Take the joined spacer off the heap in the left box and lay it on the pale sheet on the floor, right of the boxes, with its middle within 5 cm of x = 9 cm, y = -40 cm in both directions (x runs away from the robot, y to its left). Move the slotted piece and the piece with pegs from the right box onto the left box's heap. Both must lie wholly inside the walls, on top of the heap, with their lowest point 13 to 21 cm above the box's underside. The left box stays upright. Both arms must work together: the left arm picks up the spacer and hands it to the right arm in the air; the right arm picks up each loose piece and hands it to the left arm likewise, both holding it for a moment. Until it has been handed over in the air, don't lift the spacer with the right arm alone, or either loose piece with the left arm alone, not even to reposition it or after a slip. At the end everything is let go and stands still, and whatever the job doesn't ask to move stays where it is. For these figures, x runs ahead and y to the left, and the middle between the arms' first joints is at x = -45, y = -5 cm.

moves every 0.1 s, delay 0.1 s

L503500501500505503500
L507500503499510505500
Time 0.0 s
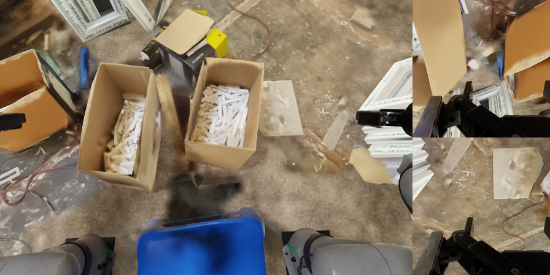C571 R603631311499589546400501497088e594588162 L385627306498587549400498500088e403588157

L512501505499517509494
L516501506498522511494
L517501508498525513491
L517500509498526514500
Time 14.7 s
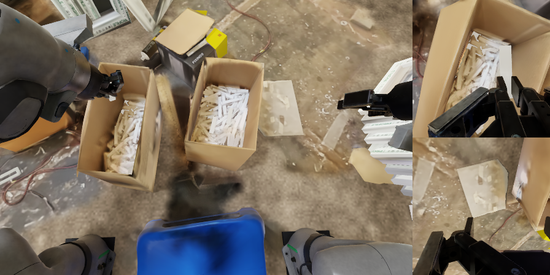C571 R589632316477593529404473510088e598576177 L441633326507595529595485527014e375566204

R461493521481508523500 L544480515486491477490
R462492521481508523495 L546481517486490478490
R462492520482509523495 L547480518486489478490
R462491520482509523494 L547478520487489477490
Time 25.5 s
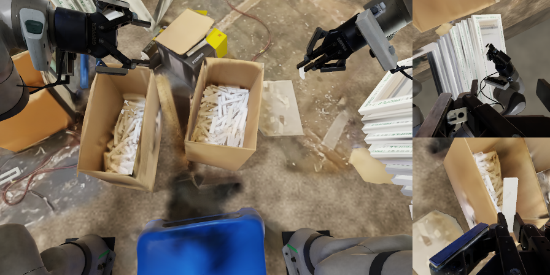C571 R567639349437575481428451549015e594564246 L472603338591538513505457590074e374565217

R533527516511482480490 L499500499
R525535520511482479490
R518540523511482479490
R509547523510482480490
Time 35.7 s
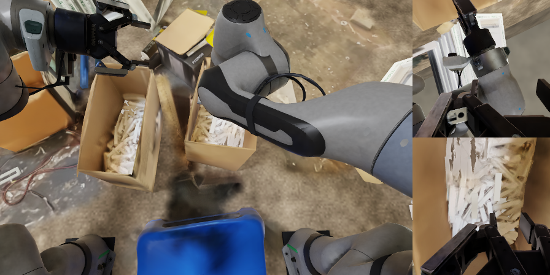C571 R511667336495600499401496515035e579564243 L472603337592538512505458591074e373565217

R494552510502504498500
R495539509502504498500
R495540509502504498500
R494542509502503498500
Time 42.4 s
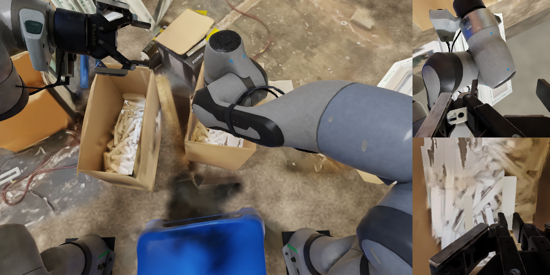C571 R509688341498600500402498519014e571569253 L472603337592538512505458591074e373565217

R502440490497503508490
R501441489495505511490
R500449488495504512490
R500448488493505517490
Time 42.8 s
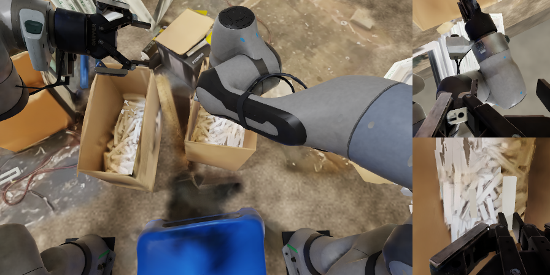C571 R511674341495600499403496524014e576566248 L472603337592538512505458591074e373565217

R500446487491506522490
R501446488490508525490
R503446490490508527490
R501452490490508528490
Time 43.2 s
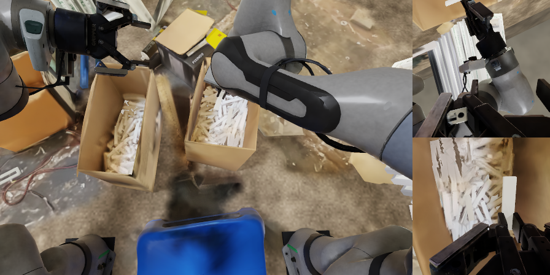C571 R513662341479597492408483535014e580564244 L472603337592538512505458591074e373565217

R498458491490508528490
R497464492490509528490
R496467493491509528490
R496468494491509529490
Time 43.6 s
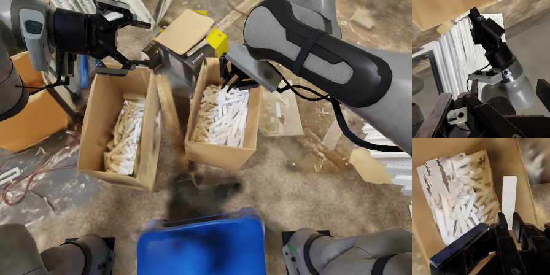C571 R515654341459590486417469547014e584564243 L472603337592538512505458591074e373565217

R496469494492509529490
R497469494492510529490
R498470494493511529490
R498469495493511529490
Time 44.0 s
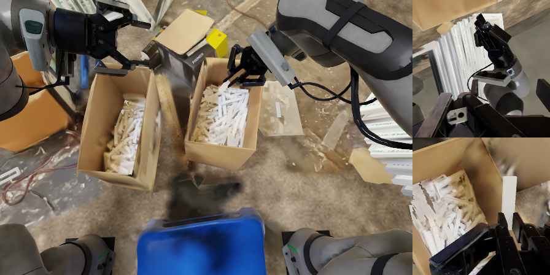C571 R515648343435574482434457562014e586564243 L472603337592538512505458591074e373565217

R498469495493511529490
R499468496493511529490
R499467497494512528490
R500467498494513528490
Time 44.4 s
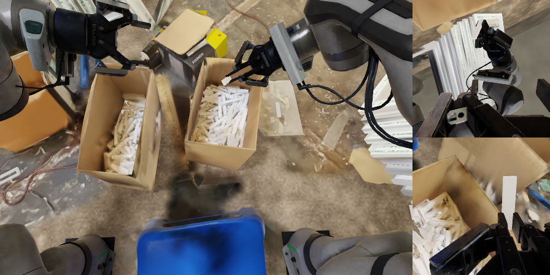C571 R516643344418555484453452575014e588564244 L472603337592538512505458591074e373565217

R500467499494513528490
R501467499494513529490
R502467500495514529490
R502468501495514528490 L514505501
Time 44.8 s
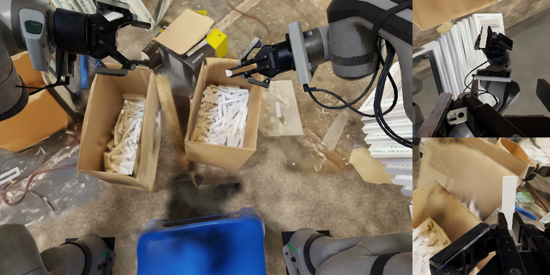C571 R517638345406533490474453585014e590564244 L472603337592538512505458591074e373565217

R502469501495514527490 L528509503
R501474500498511520490 L527510503
R498477500500509516490 L534514506502499502500
R494478501502508514490 L537515508503499502500
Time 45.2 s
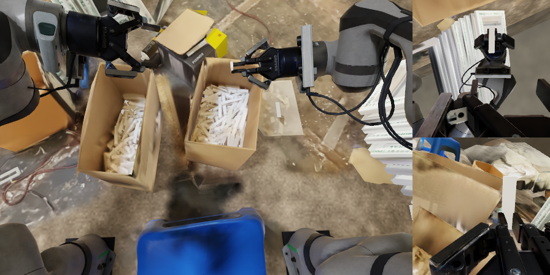C571 R517634346401514497492459591014e591564244 L478604337592537511505461592074e376564219

R492477501502508514490 L540515509504499502500
R486479501503507512490 L543517509503499502500
R479482500503506509490 L544518510503499502500
R479484499504505507490 L536515510503498502500
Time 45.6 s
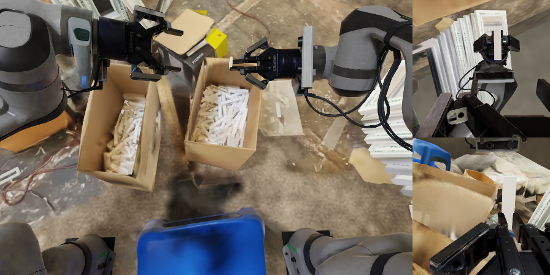C571 R516631346400507501498461592014e591564244 L488608337592538511505461592074e381563223

R484487500504505506490 L534515511504498502500
R491489502505505505490 L531514510504498502500
R496489503505506505490 L523510509504499501500
R498489504505506505490 L520510508503499501500
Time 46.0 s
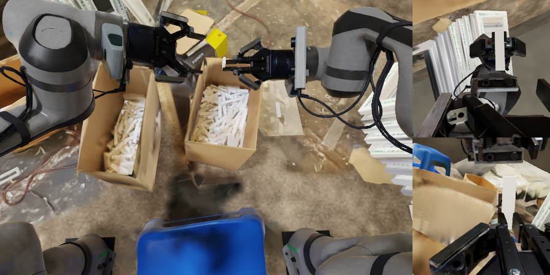C571 R511630345400504500499462592014e590564244 L501613339592538511505461592074e391562228

R498489503505506505490 L517509508503499501500
R498489503505506504490 L516508508503499501500
R498490502504505503490 L511506506503499501500
R499491499502504502490 L510505506504499501500
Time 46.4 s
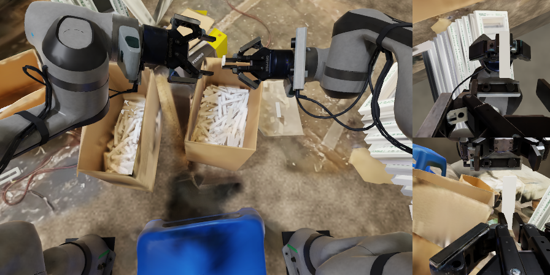C571 R511630347400502503502459591014e590564244 L507615340592539511506461592074e396562230

R501491498501502502490 L508504505504499501500
R502492497 L507504505503499501500
R503494497 L507505505503499501500
R502497498 L508505505503499501500
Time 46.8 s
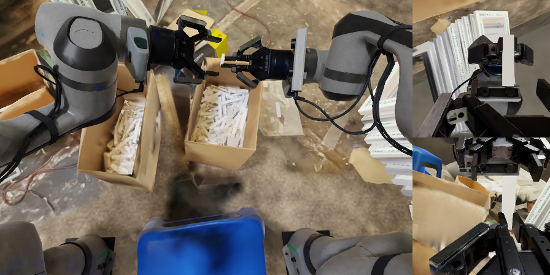C571 R510628347400500505505458591014e590563243 L510617341591539511506461592074e399562231

L508505505503499501500
R499502501 L506504505503499501500
R498502501 L503503505503499500500
R499502502 L501502504503498500500
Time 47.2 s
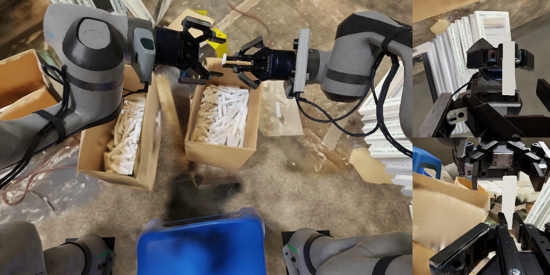C571 R511627346400500506505458591014e591563242 L512618341591539511506461592074e402562232

R499502502 L499501503503499500500
R499502502 L498501503503499501500
R499502502 L498500503503499501500
R499502502 L498500503503499501500
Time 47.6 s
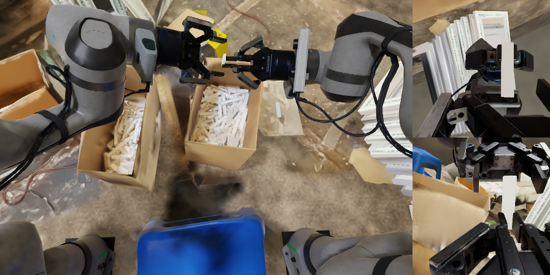C571 R511627346400500506505458591014e591563242 L513618341591539511506460591074e402562232

R499502502
R499502502
R499502502
R499501502
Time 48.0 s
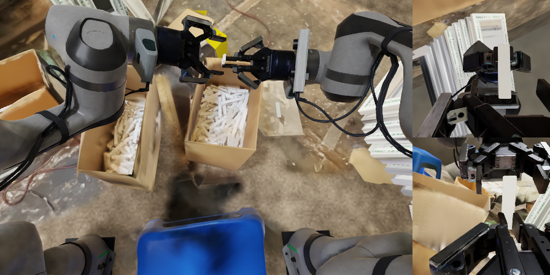C571 R511627346400500506505458591014e591563242 L513618342591539513505458591074e402562232

R499501502
R499499502
R499499502
R499498502
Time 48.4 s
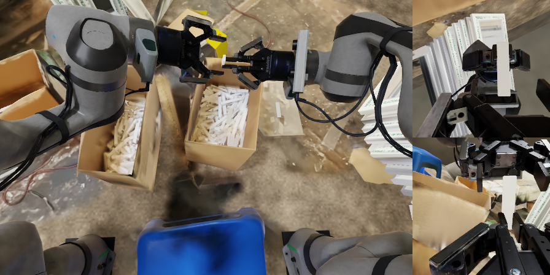C571 R511628346400500506505458591014e590563242 L513618342591539513505458591074e402562232

R499498502
hold
hold
hold
hold
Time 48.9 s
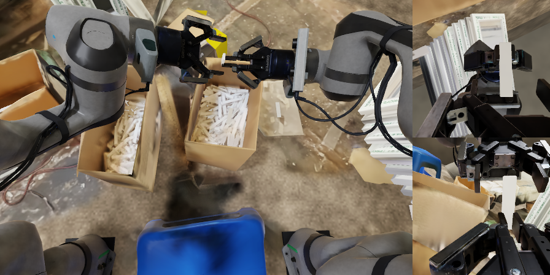C571 R511628346400500506505458591014e590563242 L513618342591539513505458591074e402562232

hold
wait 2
L499500498500500500460
L499500498500500500460
L499500498500500500460
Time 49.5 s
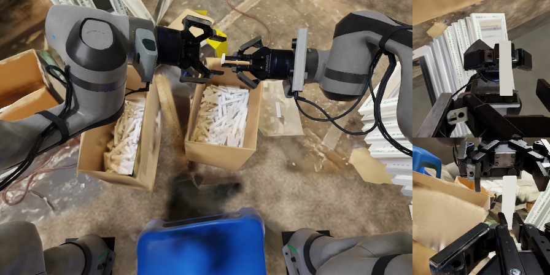C571 R510628346400500505505458591014e590563243 L513618342591539513505458591066e402562232

L499501498500500500460
L499502499500500500460
L499502499499500500466
L499502499499500500480
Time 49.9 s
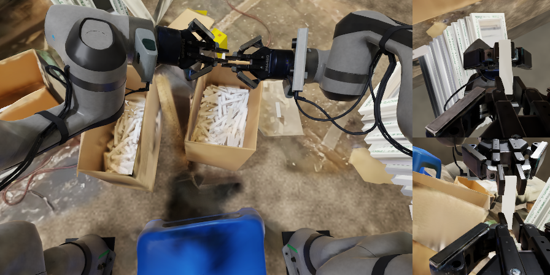C571 R510628347400500506505458591014e590563243 L513618342591539513505458590017e402562232

R501500498 L499502499500500500485
R501500498 L499502499500500500485
R501500498 L499502499500500500485
R501500498
R501500498
R501500498
R501500498
R501500499
R502500499
R502500499
R502500499
R502500499501500500525
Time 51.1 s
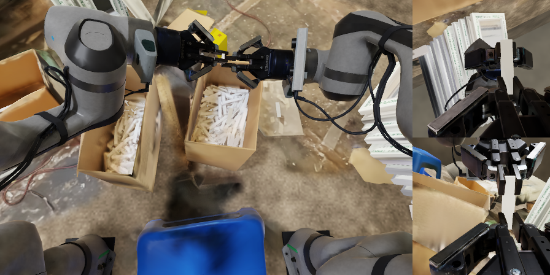C571 R510628347400500505505459591014e590563243 L512618342591539513505458591014e402562232

R502500499501500500525
R502500499501500500525
R501500499501500499517
L501494503
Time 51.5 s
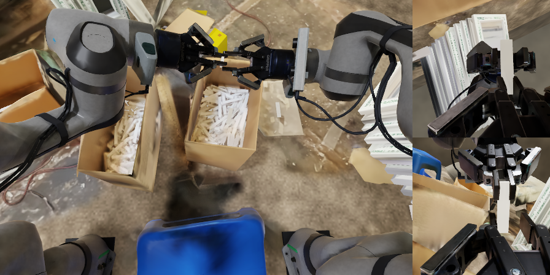C571 R511627347400499505505459591037e590563243 L512620341591540513506458591014e402562232

R499501498 L501493503
R499501498 L502493503
R499501498 L502493503
R499501499 L502495503
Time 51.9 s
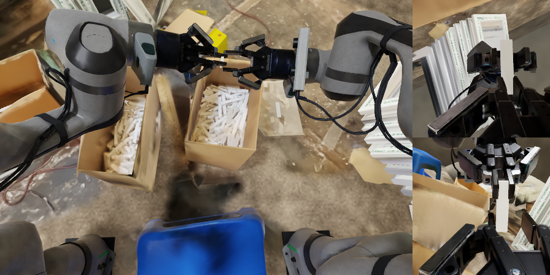C571 R511627347400500505505459591039e590563243 L512619341591540513506458590014e401562232

L502496503
L502499502
L501500501
R507501500 L494498500
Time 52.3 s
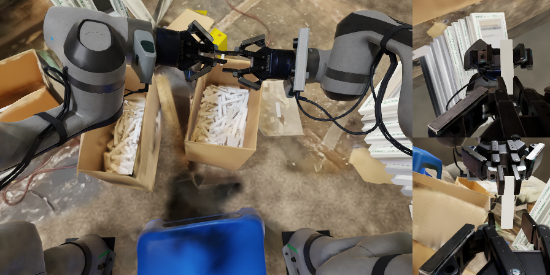C571 R511627346400500505504458591039e590563242 L512618342591539513505457590014e401562232

R516501499 L486496499
R523503499501499498500 L475496498501502505490
R529503499501498496500 L465497495504505509490
R528504498503496493500 L458500492506508514490
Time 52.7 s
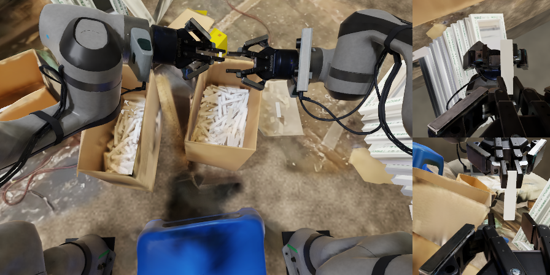C571 R514629346400503505503457590039e591563242 L509617343590540514506456589014e400562231

R524504498504494491500 L456503488508511517490
R516505499505492488500 L457507486508512519490
R510507501506491485500 L458510485509513520490
R505511503506490482500 L459511486509513521490
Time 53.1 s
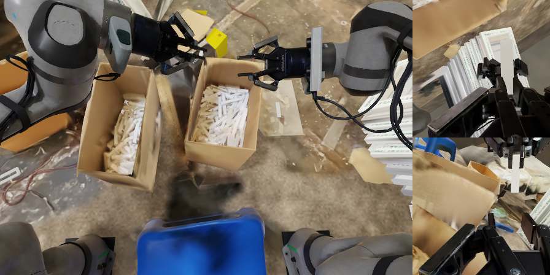C571 R521631345401515499492452587039e592563241 L498616342584554511522449583014e394562229

R503513506506489480500 L459512487509513522490
R500514506506489479500 L459511488509512523490
R497515507506489478500 L458510490509512523490
R495517508505490477500 L458510491509512523490
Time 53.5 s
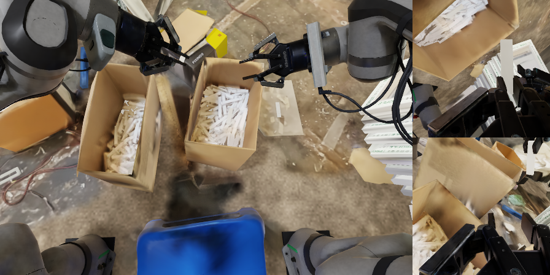C571 R524635344407536491472447580039e592563241 L487619340572569508543446572014e390562226

R495519508505490477500 L457510491510511523490
R495519508504490477500 L456511492510511523490
R495520508504490478500 L455510491510512523490
R496521509504490478500 L454511491510512523490
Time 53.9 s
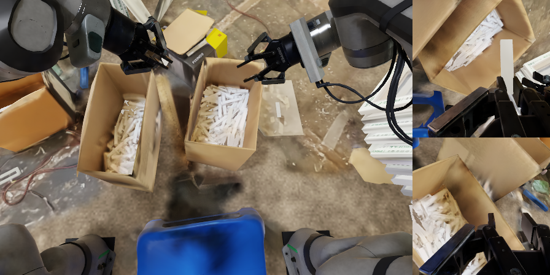C571 R524639344420558485450449570039e591563241 L476621339557582510562449560014e388562224

R496522509504490477500 L453511491510513523490
R496523509504490477500 L453511491511513524490
R495523509504490477500 L452512490511513524490
R495524509505491477500 L452513489511513524490
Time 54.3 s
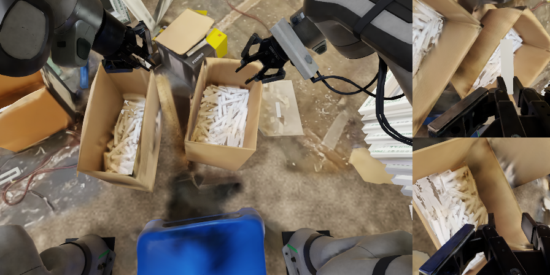C571 R525643345438577483431457558039e589563241 L465622338540590515578458547014e386562220

R495524509505491477500 L451514488511513524490
R495525508504491477500 L450515488511513524490
R496526507504491477500 L450514488510513524490
R496532507504491477500 L450515488510513523490
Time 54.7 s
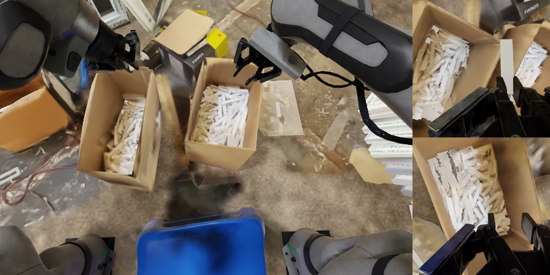C571 R526648346460591485416470545039e586563243 L454624338521595524590472532014e384562216

R496537507505492477500 L451516488510513523490
R496545506505492478500 L455522489510513523490
R496551505504493478500 L461528490511512522490
R497557503503495482500 L471537492510511519490
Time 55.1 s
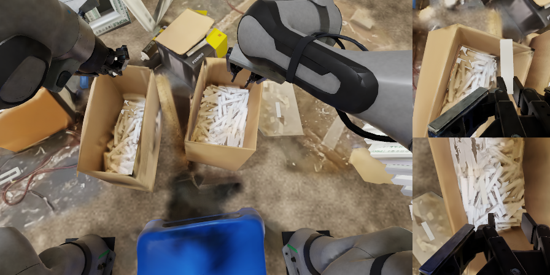C571 R526656347484598492406487533039e582564245 L443627336505595532598489519014e381563211

R499561501501496485500 L478544493509510517490
R501556499500498489500 L482541494506507514490
R502555498499500491500 L485542495505505511490
R503556497499501493500 L486542497505503510490
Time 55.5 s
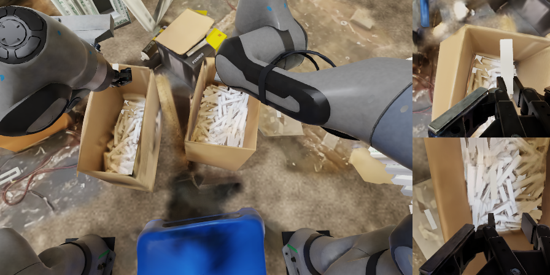C571 R525669349498600496403499525039e578566249 L440638335495592539600502509014e381564208

R502554496499501494500 L487542499504502508490
R502556495498502495500 L488547499503501507490
R502557494498503496500 L489551501502500506490
R502554495498503496500 L489550502502499505490
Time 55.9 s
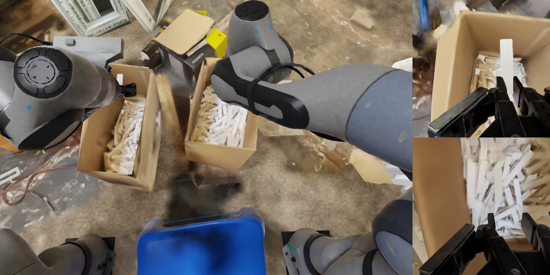C571 R525682349502600498403503523039e575569253 L439649334493590543600506505014e382563208

R502552495498503497500 L490552503501499505490
R502550494497503497500 L490554503501499505490
R502546494497504498500 L490551503501498504490
R503542494497504498500 L491553503500498504490
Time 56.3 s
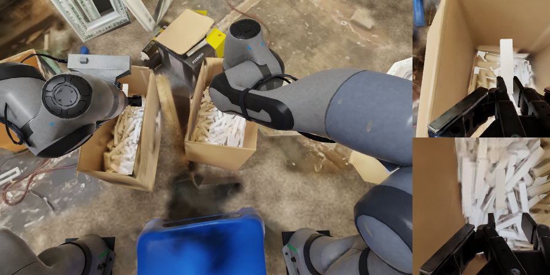C571 R524694349503600498403504522039e572571257 L439662334492589544600507505014e386562212

R503539494497504498500 L491552502500499504490
R503535493497504498500 L491548502500499504490
R503530493497504498500 L492544501500499503490
R503526493497504498500 L492538500500499503490
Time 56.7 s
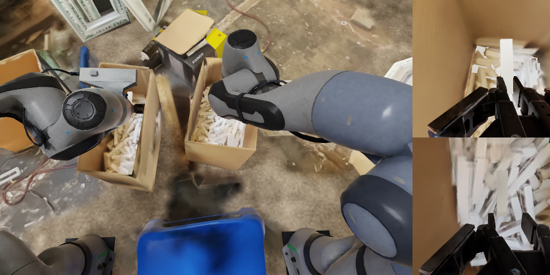C571 R524701350504600498403504522039e570573261 L439674334491589544600507505014e391561218

R503523493497504498500 L493533500500499503490
R503521493497504498500 L493528499500499503490
R503520493497504498500 L493523499499500503490
R503519493497504498500 L494521498499500503490
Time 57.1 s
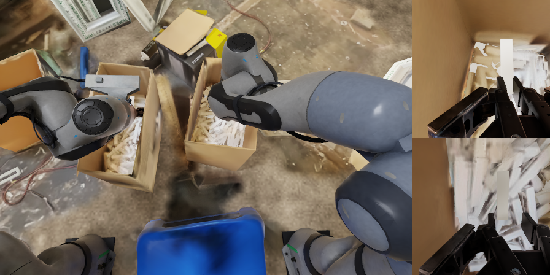C571 R524704350504600498403504522039e569574262 L438681335490589544600508506014e395561222

R503519493497504499500 L494520498500500503490
R503519493498504499500 L494520498
R503519493497504499500 L494521498
R504519492497504498500 L494522497
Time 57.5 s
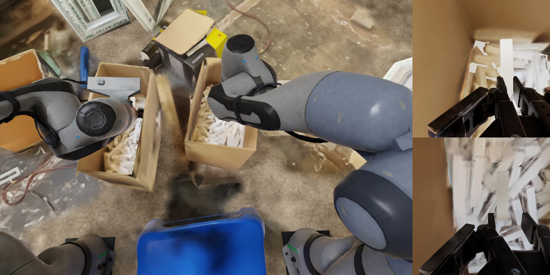C571 R524705350504600498402504522039e569575262 L438684335490589545599508506014e397561224

R504518492497504498500 L494519497
R504517492497504498500 L494516497
R503516492497504498500 L495513497
R503516492497504498500 L495512497
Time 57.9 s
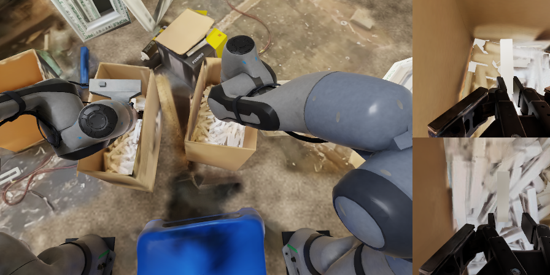C571 R524705350504600498402504522039e568575263 L438686335490589544599508506014e398561226

R504516492497504498500 L495511498
R504514493497504499500 L495510498
R503510496498503499500 L496507499
R501504498 L497503500
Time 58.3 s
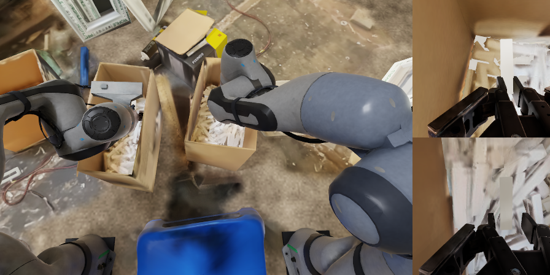C571 R525709348505600496403506524039e568576264 L437689334488589544599510506014e399561227

R501502499 L497499501
R501502499 L498498501
R501502499 L498498501
R501502499 L499498500
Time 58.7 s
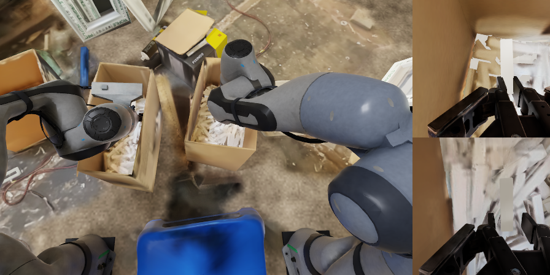C571 R525709348505600496404506526039e568576264 L437689334488589544599510506014e400561228

R501502499 L500498500
R501502499 L500498500
R501502499 L500498500
R501502499 L500498500
R501502499 L500498500
R501502500 L500498500
R501502500499500500460 L500498500500500500514
R501502499499500500460 L500498500500500500513
R501502500499500500461 L500498500500500500513
